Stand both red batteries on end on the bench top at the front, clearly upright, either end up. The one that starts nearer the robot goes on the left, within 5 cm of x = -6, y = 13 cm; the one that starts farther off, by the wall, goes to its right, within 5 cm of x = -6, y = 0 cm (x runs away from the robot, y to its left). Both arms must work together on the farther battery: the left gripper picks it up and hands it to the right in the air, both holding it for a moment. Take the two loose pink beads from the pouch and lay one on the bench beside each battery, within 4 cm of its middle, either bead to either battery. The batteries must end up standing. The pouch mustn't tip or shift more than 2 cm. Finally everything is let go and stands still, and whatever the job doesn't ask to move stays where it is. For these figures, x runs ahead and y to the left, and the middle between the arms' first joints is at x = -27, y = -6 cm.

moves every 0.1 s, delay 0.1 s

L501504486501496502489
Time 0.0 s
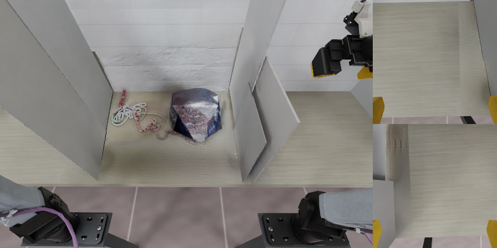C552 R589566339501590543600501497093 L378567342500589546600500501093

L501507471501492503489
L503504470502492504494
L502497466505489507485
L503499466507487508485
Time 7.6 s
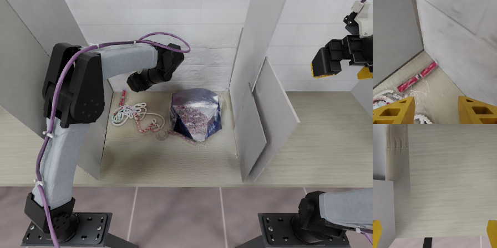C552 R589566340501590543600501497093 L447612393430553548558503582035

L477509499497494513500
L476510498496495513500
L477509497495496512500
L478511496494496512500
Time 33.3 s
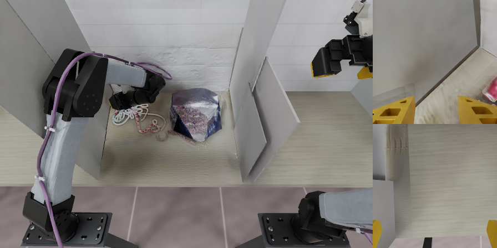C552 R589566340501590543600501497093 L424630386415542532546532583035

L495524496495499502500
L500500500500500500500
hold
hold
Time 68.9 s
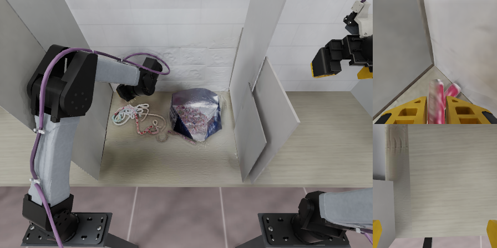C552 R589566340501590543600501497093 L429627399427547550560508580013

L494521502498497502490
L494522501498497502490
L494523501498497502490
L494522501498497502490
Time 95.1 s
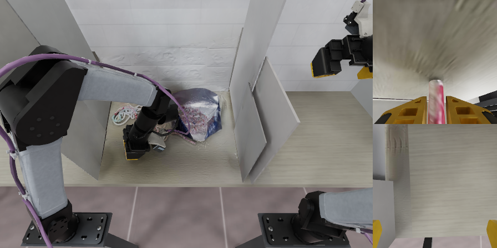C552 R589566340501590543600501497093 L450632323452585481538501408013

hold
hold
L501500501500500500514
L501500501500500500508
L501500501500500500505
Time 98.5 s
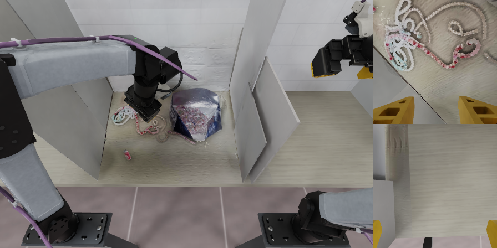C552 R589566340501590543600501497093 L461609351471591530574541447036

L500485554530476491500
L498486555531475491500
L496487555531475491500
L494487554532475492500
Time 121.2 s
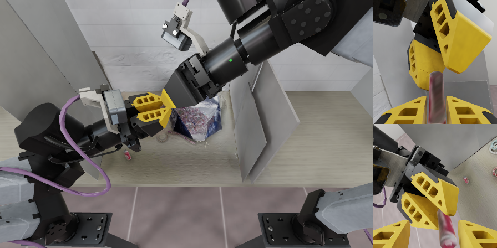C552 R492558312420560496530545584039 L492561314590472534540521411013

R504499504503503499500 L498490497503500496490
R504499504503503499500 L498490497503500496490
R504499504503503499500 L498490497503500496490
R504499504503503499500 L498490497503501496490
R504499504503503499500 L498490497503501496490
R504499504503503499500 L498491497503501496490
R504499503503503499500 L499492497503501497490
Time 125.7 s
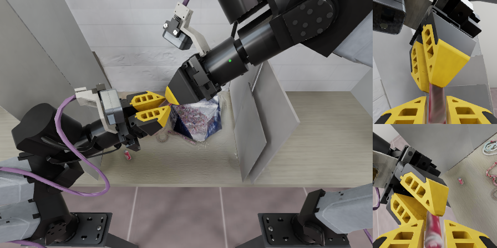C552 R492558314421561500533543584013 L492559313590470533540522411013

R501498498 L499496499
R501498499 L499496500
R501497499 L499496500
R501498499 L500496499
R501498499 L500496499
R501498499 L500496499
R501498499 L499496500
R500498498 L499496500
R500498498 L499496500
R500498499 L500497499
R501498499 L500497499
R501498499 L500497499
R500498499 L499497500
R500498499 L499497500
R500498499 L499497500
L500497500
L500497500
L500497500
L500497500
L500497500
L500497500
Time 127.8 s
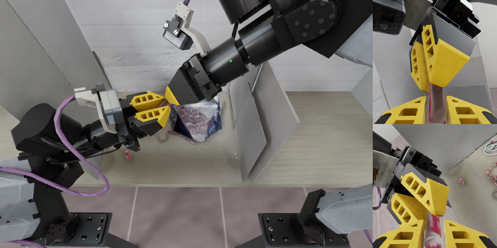C552 R493558313420560500533543584013 L492559313590469532539522411013

L499497500500499499533
L499498501500499499533
L499498501500499499524
L499498501
R499502501 L499498501
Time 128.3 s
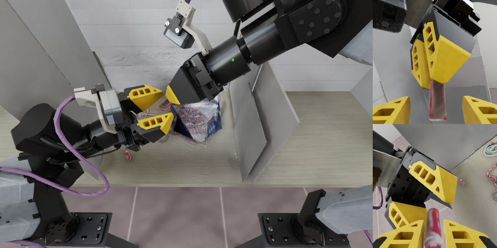C552 R493557313420560500532542585013 L492559313590469532539522411044

R499502501 L499498501
R499503500 L492506500
R499503500 L484514499
R499503501 L486520508499498504500
R499503501 L492519518497497508500
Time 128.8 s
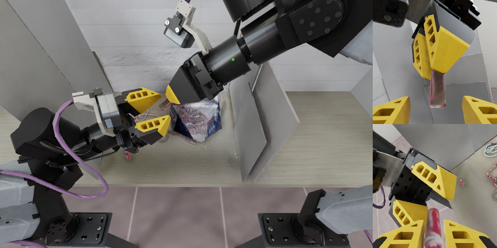C552 R493557313420560501532542585013 L490562313589470533541523412044

R499503501 L506512528495496513495
R499503501 L517512535492496519495
R499503501 L519507532493496518500
R499504500 L518512536491495521500
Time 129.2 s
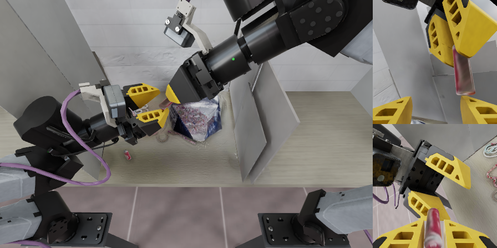C552 R493556313420560501532542585013 L490563321590479538543524413040

R499504500 L517517538490495524500
R500504501 L512515531492495520500
R500504501 L510517531491496521493
R500505501 L508517531491496523493
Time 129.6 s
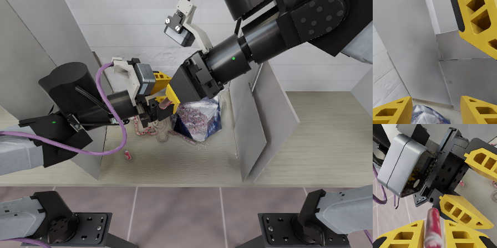C552 R493556313420559501532542585013 L496566331591499542541526412038

R499505500 L509521538489496526493
R499505500 L508528537488497529500
R499505500 L504538532485499531495
R500505501 L501543529484500532500
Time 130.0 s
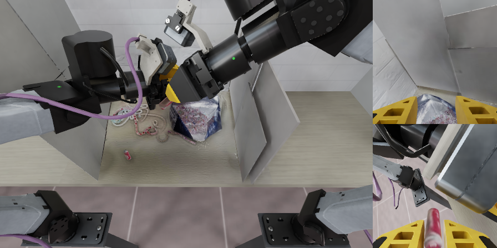C552 R493556313420559501532542585013 L500567342588520543537528411030

R500505501 L498546524483501531495
R499505500 L496547520483503531500
R499505500 L494549515482505530500
R499505500 L492548512482506530500
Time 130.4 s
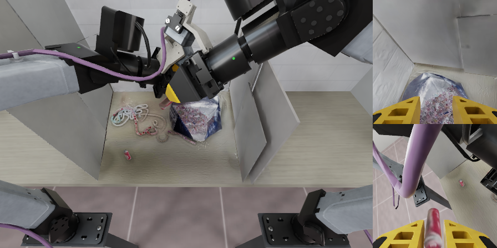C552 R493556313420559501532542585013 L502576351579547538529526408025

R500505501 L488549507481507529500
R499505500 L486548503480508528500
R499505500 L482547499479509527494
R499505500 L481546495478510526494
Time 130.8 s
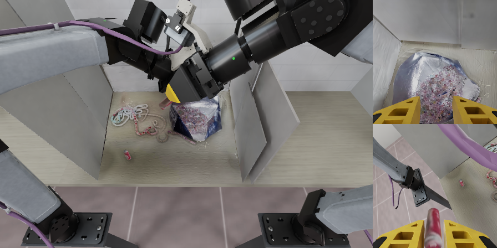C552 R493556313420559501532542585013 L503586357568569525518518403024

R500505501 L480540491479509523495
R500505501 L479535487481508519500
R499505500 L481525485485505514500
R499504500 L484517486488503510500
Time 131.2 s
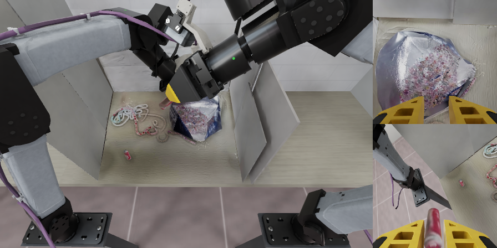C552 R493556313420559501532542585013 L500596357555583509507506400018

R499505500 L488511489491502507500
R500505501 L490510492493501506500
R495516505499500493500 L491511494493501505500
R491527509499500488500 L492511494493500505500
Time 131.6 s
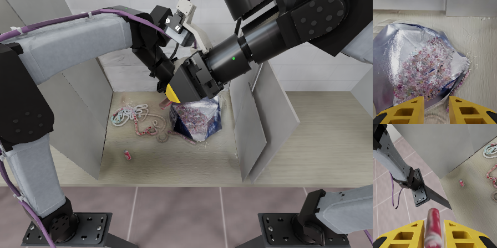C552 R493556313420559501532542585013 L499596356553584507505505400018

R487540513500501481500 L492511495493500504500
R485551515502500476500 L492511495493500504500
R490545512503500478500 L493510495493500504500
R494545512505500477500 L493510495493500504500
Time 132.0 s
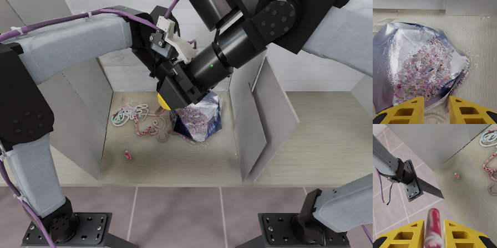C552 R488565316429570499538539584013 L498596356553585506505504400018

R496546512506499475500 L493510495493500504500
R497537510505498479500 L493510495494500504500
R498544510505497477500 L493511495493500504500
R501548509505497475500 L493510495494500504500
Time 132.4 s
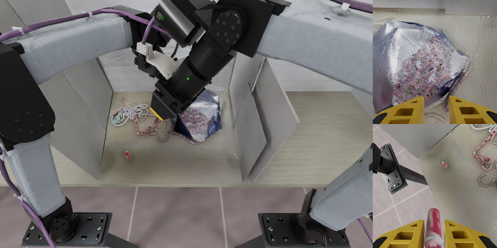C552 R486575318443582501543529586013 L498596356552585506505504400018

R501540506505497479500 L494508495495500503500
R501545506505496478500 L494506495495500503500
R502548508506496477500 L495506495495500503500
R501547508506496478500 L495506495495500503500
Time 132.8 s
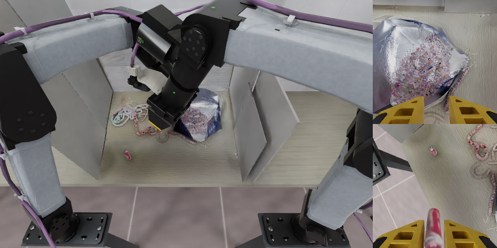C552 R484585319457590502544519588013 L498597356552585505505503400018

R501552509506496479500 L495506496496500503500
R502553509505497481500 L495506495495500503500
R503542508505498485500 L495507495495500503500
R502547508504499488500 L495507496495500503500
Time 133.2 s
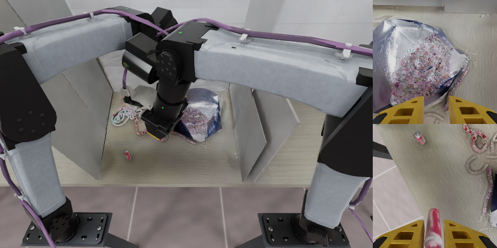C552 R483596321471596505544509589013 L498597356552585505505503400018

R501551508504499491500 L495507496495500503500
R501546507503499492500 L495507495495500503500
R499545507503500494500 L494507495496500503500
R498541507503500496500 L494507495496500503500
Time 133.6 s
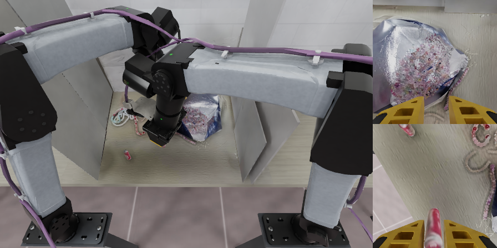C552 R483605322476597507545505589013 L498597356552585505505503400018

R500541506503500496500 L495507495496500503500
R501538505502501496500 L494507495496500503500
R501534505502501496500 L494507495496500503500
R503532504502501496500 L494507495496500503500
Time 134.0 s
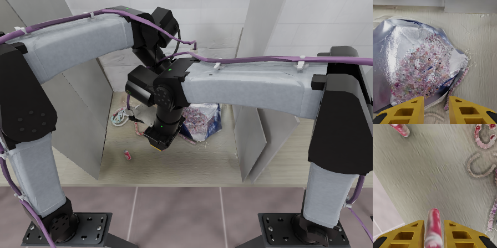C552 R482612323475596508545504589013 L498597356552585505505503400018

R504531504502501495500 L495507495496500503500
R505530503501501495500 L494507495496500503500
R505529503501502495500 L495506495496500503500
R507530503501502495500 L495506496496500502500
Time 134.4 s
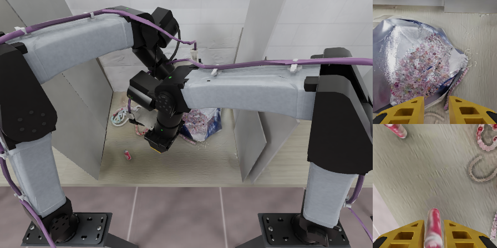C552 R481615324473596509545504589013 L498597356551586505505502400018

R507530502501502494500 L495506496496500502500
R507527502501502494500 L495506496496500502500
R507523503501502494500 L496506496496500502500
R508522502500502494500 L496506496496500502500
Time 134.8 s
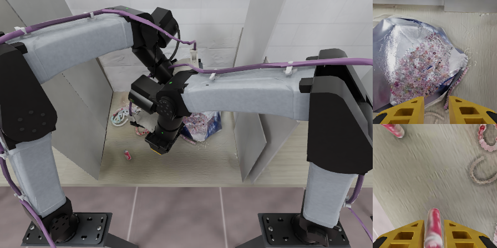C552 R481618324472596510545504589013 L498597356551586505505502400018

R509522501500502493500 L496506496496500502500
R509522501500502493500 L496506495496500502500
R509522501500502493500 L496506495496500502500
R509522501500502493500 L496506495496500502500
R509522501500502493500 L496506495496500502500
R509522501500502493500 L496506495496500502500
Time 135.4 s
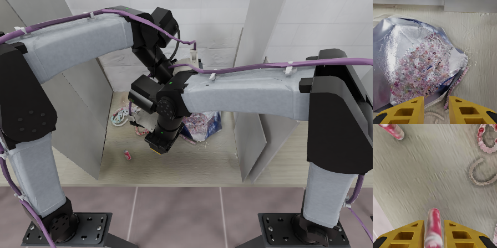C552 R481618324472596510545503589013 L498597356551586505505502400018

R508519500499502494500 L497506496496500502500
R506511500500501496500 L497505497497500502500
R502503500 L499504498
hold
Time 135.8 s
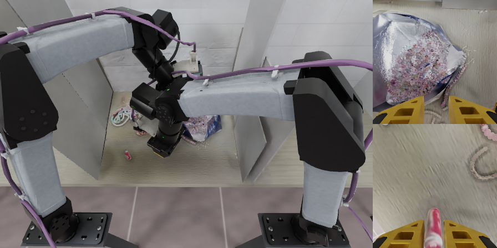C552 R483623324478597510546501589013 L497598355550587503505500400018

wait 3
R501502499
R501505498499500499500
R501507498
R500507499498500498500
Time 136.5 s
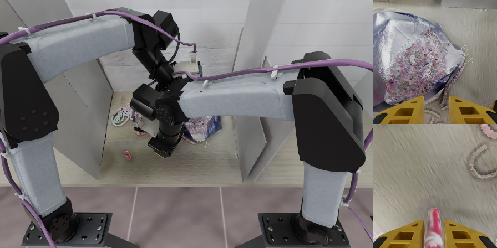C552 R483624325478597510547501588013 L497599355550587502505499400018

R501509499498500498500
R501510498498500497500
R501508499
R501507499498500498500
